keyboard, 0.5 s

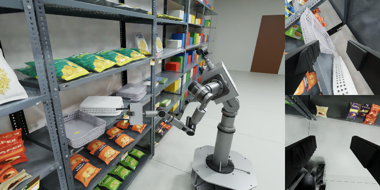R 433 1039 1892, -29 95 15, 38 -3 92, 72. L -163 508 1018, -100 -3 -9, -2 -87 49, 57. Base. Head 26 32. Camera 615, 0 34 94, 100 0 0

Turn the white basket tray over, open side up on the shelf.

L> a3 r30 w127 k32 e11 l4 x2
